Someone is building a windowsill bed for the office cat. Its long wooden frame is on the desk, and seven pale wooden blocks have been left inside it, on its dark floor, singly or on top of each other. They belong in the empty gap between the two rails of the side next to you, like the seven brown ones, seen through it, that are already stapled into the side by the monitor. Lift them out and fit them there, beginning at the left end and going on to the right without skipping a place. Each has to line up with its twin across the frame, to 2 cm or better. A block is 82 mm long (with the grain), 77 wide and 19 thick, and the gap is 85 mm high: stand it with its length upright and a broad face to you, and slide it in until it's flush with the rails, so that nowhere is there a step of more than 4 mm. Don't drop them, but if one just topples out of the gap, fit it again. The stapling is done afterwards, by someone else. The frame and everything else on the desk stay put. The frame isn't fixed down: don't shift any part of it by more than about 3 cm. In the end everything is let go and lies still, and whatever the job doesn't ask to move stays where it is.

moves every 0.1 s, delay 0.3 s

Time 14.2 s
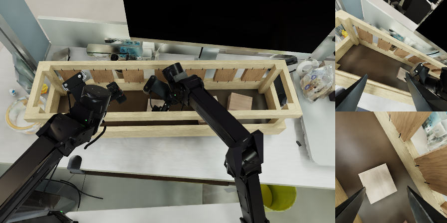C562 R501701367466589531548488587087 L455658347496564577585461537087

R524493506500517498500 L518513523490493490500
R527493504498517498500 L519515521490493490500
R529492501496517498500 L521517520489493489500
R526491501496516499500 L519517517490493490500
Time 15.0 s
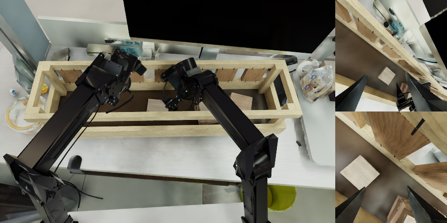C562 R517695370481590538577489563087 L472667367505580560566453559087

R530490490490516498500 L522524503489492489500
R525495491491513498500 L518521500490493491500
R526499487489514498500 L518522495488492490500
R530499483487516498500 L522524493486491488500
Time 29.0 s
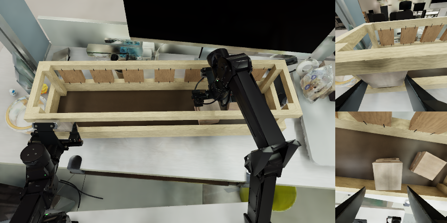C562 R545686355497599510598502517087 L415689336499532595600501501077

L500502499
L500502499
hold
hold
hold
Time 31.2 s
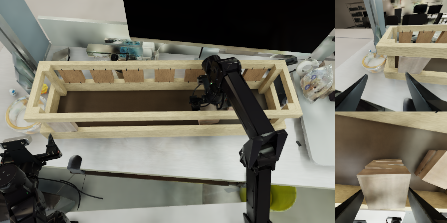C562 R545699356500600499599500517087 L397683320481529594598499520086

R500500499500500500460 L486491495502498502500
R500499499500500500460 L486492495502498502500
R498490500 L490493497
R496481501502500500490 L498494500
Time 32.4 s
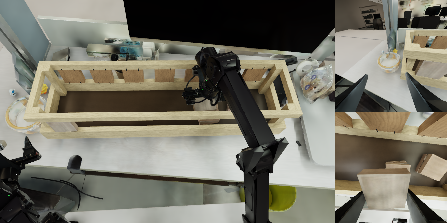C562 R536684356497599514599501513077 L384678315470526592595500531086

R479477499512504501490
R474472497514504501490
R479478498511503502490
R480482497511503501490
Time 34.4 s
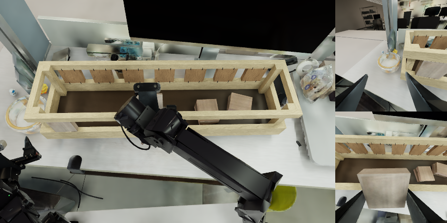C562 R490661335496570571600499507077 L384678315470525592595500531086

R476512494514503502490
R469515490516503502490
R476510493512502502490
R479510497512503502490
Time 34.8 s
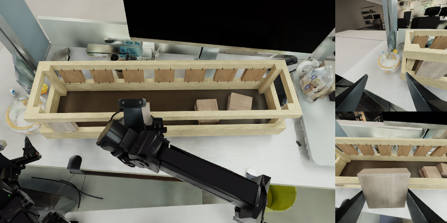C562 R480664330495560580600499507077 L384678315470525592595500531086

R476512498514503502490
R471519496515503502490
R477513495512502502490
R479511500512503502490
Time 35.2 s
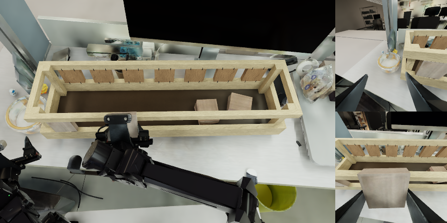C562 R469671326495547588600500506077 L384678315470525592595500531086

R476512502514503502490
R472519502514502501490
R479512500511502502490
R483507503510502502490
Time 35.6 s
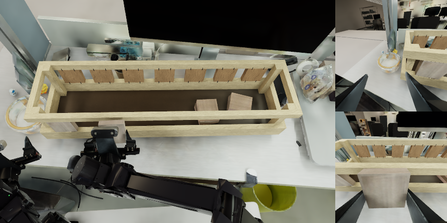C562 R461678324494537593600500506077 L384678315470525592595500531086

R485506506510503502490
R486507505509502502490
R488505504507502501490
R491501503506503502490
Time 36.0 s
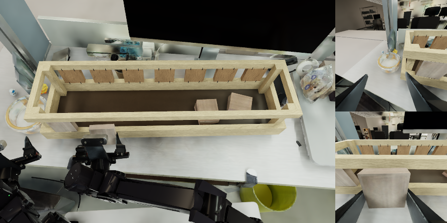C562 R451685325494525597600500507077 L384678315470525592595500531086

R494501502505502501490
R496500502505502501490
R496500502504502502490
R496503502504502501490
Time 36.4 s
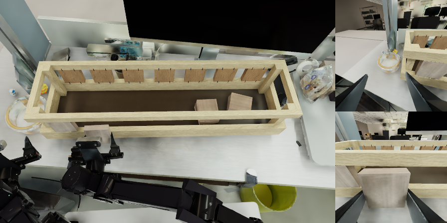C562 R447688326494520598600499507077 L384678315470525592595500531086

R495503503504502501490
R495501503504502502490
R498499502503503502490
R501497502502503502490
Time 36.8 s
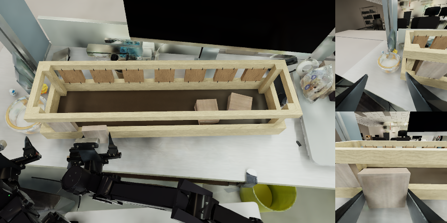C562 R445689327493517598600499507077 L384678315470525592595500531086

R502497501501502501490
R502499501
R502499501
R502498501
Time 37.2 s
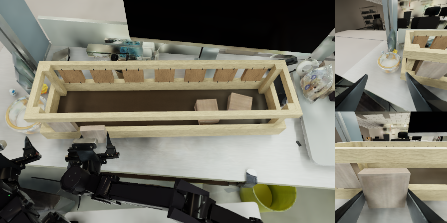C562 R444690328494515599600499507077 L384678315470525592595500531086

R501498500
hold
hold
hold
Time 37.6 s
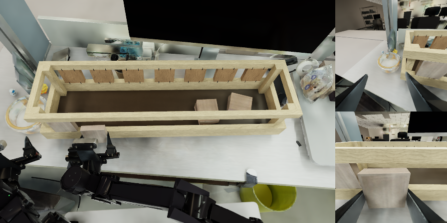C562 R444690328494515599600499506077 L384678315470525592595500531086

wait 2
R499501503501501500490
R499502506
R499502507
R499500507
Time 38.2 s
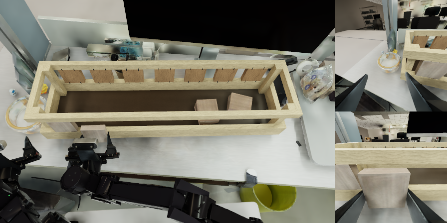C562 R444689328495514599600500505077 L384678315470525592595500531086

R500500508
R499500506
R498500505
R498500506
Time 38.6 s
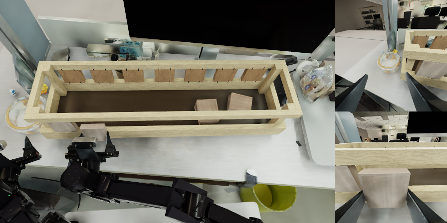C562 R444690330496513599600500504077 L384678315470525592595500531086

R497498504
R497495503
R498496501
R498498504
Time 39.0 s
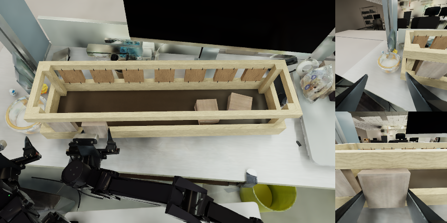C562 R445689332497513599600500503077 L384678315470525592595500531086

R498498507
R497498505
R498498507504498501490
R498499508507499501490
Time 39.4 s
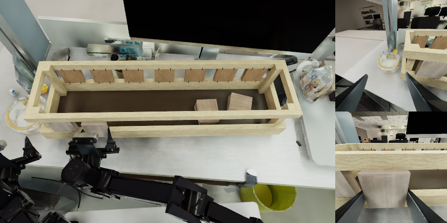C562 R444689333497513599600499503077 L384678315470525592595500531086

R498498507507499501490
R499499507507499500490
R500501507509499500490
R499501505507499500490
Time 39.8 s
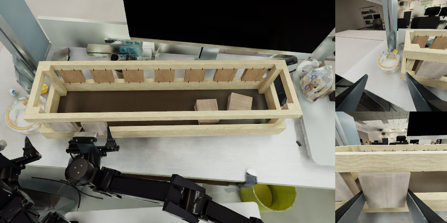C562 R444689335496508600600500504077 L384678315470525592595500531086

R499500502503499500490
R498501501
R498502501
R498502501
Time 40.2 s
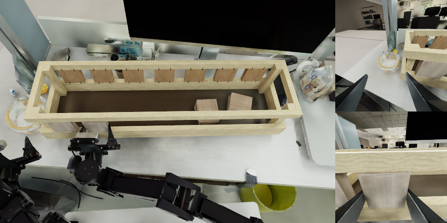C562 R444689337497500600600501503077 L384678315470525592595500531086

R498502501
R498502501
R498502501
R498501501
R498501500
R498501500
R498501500
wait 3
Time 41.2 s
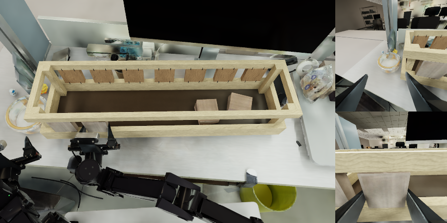C562 R444689337496500600600500504077 L384678315470525592595500531086

hold
R500501500500500499514
R500501500500500499511
R500501500500500499510
